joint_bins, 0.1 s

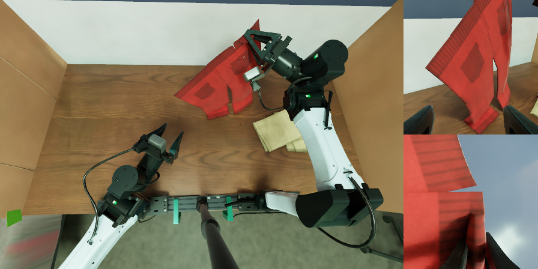R joints 1 88 79 22 -52 -109, 436 -119 471, 64 76 13, -44 22 87, 12. L joints -35 27 22 5 -2 0, 236 100 308, 86 -51 -1, -51 -86 0, 55. Camera 65 30 785, 32 -4 -95, -3 -100 4

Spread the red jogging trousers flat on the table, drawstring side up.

128 128 128 128 128 128 0 128 128 128 128 128 128 141
